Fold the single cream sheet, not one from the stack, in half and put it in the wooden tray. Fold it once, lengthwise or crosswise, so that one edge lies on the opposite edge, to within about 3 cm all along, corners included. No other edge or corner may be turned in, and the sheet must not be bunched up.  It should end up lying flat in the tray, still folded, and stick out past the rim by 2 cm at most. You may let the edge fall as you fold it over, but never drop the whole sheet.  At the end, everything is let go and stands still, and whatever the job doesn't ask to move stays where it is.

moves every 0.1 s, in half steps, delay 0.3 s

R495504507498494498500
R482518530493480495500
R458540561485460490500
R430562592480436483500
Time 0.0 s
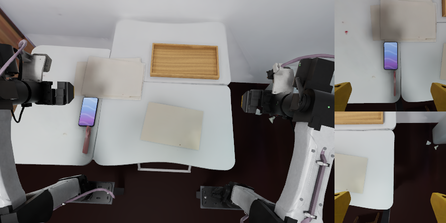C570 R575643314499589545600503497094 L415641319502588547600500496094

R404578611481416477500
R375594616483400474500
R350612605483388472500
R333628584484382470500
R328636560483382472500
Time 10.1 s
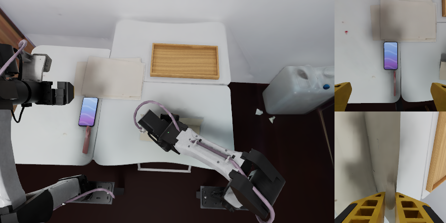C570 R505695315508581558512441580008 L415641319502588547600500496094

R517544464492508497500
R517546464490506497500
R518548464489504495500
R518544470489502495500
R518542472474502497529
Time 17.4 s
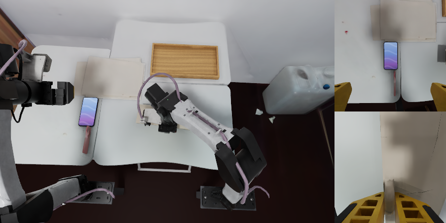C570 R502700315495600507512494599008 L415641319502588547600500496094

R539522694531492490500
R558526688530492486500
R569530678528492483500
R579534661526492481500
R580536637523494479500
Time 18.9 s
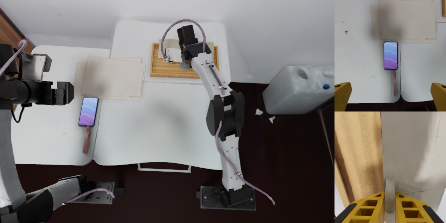C570 R524697392501585553504447585008 L415641319502588547600500496094

R498526500
R498506500
R498492502
R498492500
R498492500
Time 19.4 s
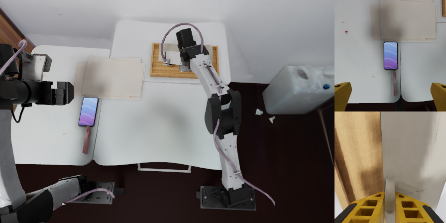C570 R524703391503587550503450587008 L415641319502588547600500496094

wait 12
R500514504
R501528506
R501540506
R500552502
R503562494494500497500
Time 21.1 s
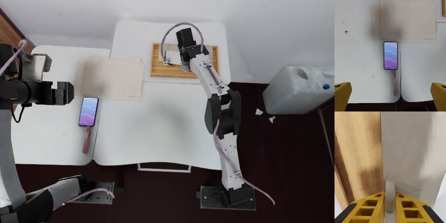C570 R524703392503586551503449586008 L415641319502588547600500496094

R505562495492500497500
R505566493490500497500
R505564495490500497500
R505570495490500497500
R505574495490500497500
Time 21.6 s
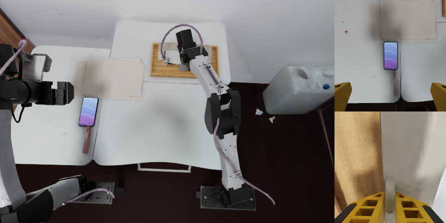C570 R523704394502584554504446584008 L415641319502588547600500496094

R505566493490500497500
R507562491490500497500
R505560489490500497500
R507560489490500497500
R507558489490500497500
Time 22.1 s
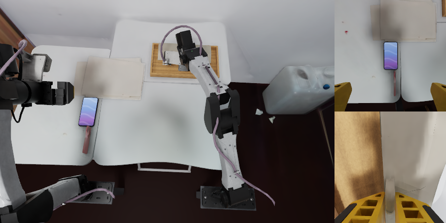C570 R523706395501584554504446584008 L415641319502588547600500496094

R507554491490500497500
R505548491490500497500
R505532493494500497500
R504514497
hold
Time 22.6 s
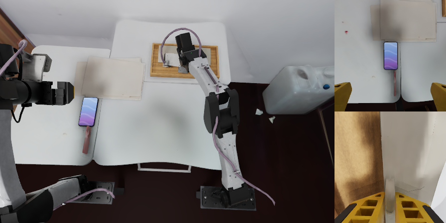C570 R523710394502585553504447585008 L415641319502588547600500496094

R502494504
R502494502
R502494502
R500494502
R500496502
R500494502
R500496502
R500496502
R500496502
R500496502500500500512
R500496502500500500512
R500496502500500502508
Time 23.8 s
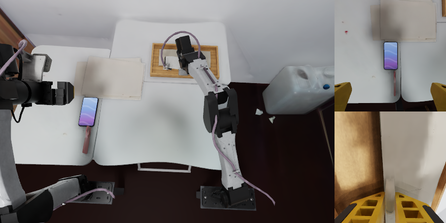C570 R524714393503586551503449586008 L415641319502588547600500496094

R500496502
R498496502
R496494502
R495466495
R495438489
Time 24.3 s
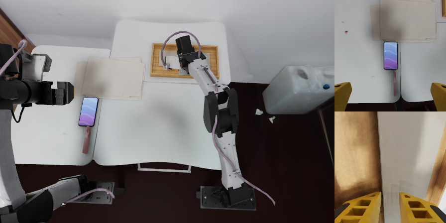C570 R524714393503586550503449586020 L415641319502588547600500496094

R492400467504500502525
R488360452510500503525
R489372456510500503512
R485410474509500505500
R484462482
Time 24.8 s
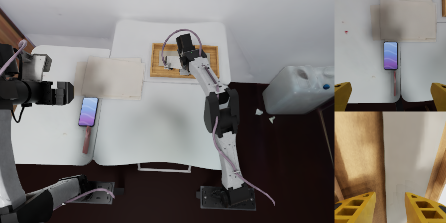C570 R526709390505588547503453588038 L415641319502588547600500496094

R486496480
R486498482
R484498482
R486492486
R491484491
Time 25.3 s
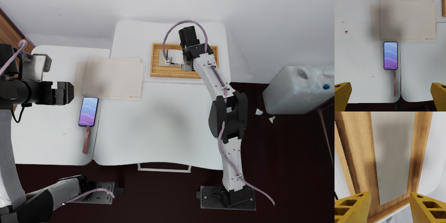C570 R526696388504586551504449586044 L415641319502588547600500496094

R498480498
R502482500
R502490500
hold
hold
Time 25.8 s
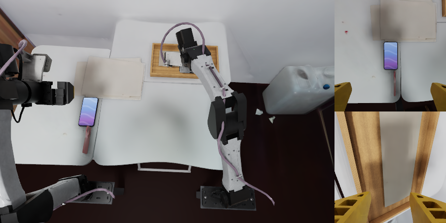C570 R524696386503586550504450586044 L415641319502588547600500496094

hold
hold
hold
hold
hold
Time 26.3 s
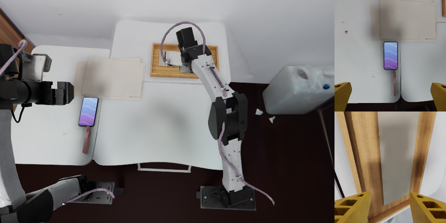C570 R524695386503586551504449586044 L415641319502588547600500496094

hold
hold
hold
hold
hold
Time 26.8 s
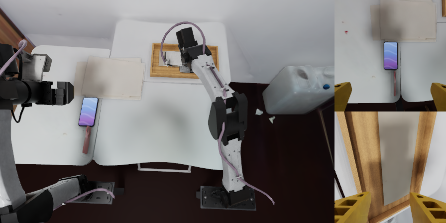C570 R524695386503586550504449586044 L415641319502588547600500496094

hold
hold
hold
